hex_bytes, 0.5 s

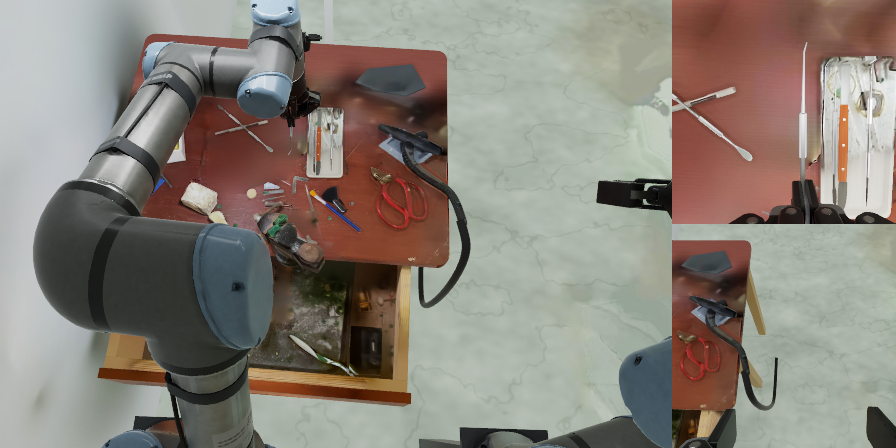R 388 586 282, 1 87 49, 100 1 -4, 88. L -93 897 595, 0 100 1, 100 0 -1, 5. Camera 1012, 0 93 37, 100 0 0

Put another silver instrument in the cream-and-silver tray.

800800800800800800000808A1AAD2800800800FFF
